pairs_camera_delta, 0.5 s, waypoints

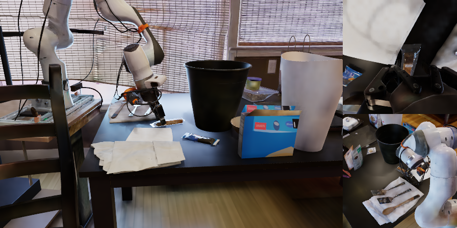R -46 28 1188, 32 85 42, -37 -30 88, 62. Camera 430, 0 -95 -32

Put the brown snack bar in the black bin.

position x=+3 y=+5 z=+0 rotation rx=-0.1 ry=+0.0 rz=-0.1 grip=-41
